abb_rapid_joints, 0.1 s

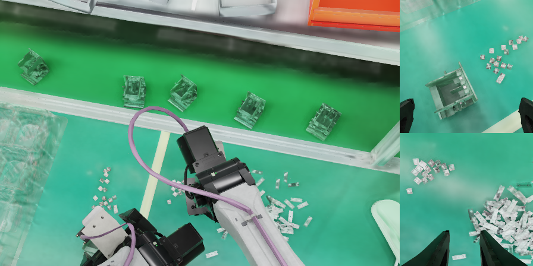R joints 36 113 89 -54 4 16, 352 4 101, 21 6 -97, 32 -95 1, 26. L joints -40 92 47 -56 -46 -106, 238 189 85, 37 64 -67, 87 -48 1, 90. Camera 101 -20 948, 41 8 -91, 19 -98 0
T_ROB_R: MoveAbsJ [35.6,113.1,89.1,-54.0,4.3,16.0], vmax, fine, tool0;
T_ROB_R: g_MoveTo 25.7;
T_ROB_L: MoveAbsJ [-39.8,92.3,47.0,-56.0,-46.5,-106.1], vmax, fine, tool0;
T_ROB_L: g_MoveTo 89.6;

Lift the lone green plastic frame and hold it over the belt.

T_ROB_R: MoveAbsJ [36.7,116.2,92.4,-55.1,3.9,16.7], vmax, fine, tool0;
T_ROB_R: g_MoveTo 22.7;
T_ROB_L: MoveAbsJ [-40.9,95.9,48.3,-60.7,-48.9,-112.8], vmax, fine, tool0;
